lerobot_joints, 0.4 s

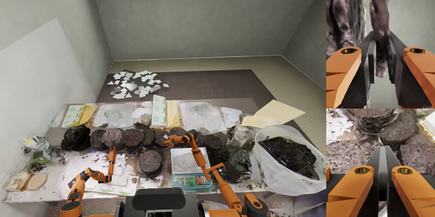R joints 147 -93 -112 -81 35 95 -13, 561 -2 393, 42 49 -76, 76 -65 0, 0. L joints -128 -66 -126 -37 38 84 89, 678 469 200, 100 8 5, -5 3 100, 9. Camera -60 -20 1447, 69 0 -73, -3 -100 -3
{"right_j1.pos": 146.7, "right_j2.pos": -92.9, "right_j3.pos": -112.4, "right_j4.pos": -81.3, "right_j5.pos": 34.8, "right_j6.pos": 94.9, "right_j7.pos": -13.0, "right_grip.pos": 0, "left_j1.pos": -128.3, "left_j2.pos": -65.7, "left_j3.pos": -126.3, "left_j4.pos": -37.3, "left_j5.pos": 37.8, "left_j6.pos": 83.9, "left_j7.pos": 89.1, "left_grip.pos": 12}

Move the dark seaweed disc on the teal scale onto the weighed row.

{"right_j1.pos": 146.2, "right_j2.pos": -93.1, "right_j3.pos": -112.9, "right_j4.pos": -81.7, "right_j5.pos": 34.6, "right_j6.pos": 94.6, "right_j7.pos": -13.0, "right_grip.pos": 0, "left_j1.pos": -126.8, "left_j2.pos": -63.7, "left_j3.pos": -121.9, "left_j4.pos": -32.1, "left_j5.pos": 41.0, "left_j6.pos": 79.8, "left_j7.pos": 83.1, "left_grip.pos": 11}
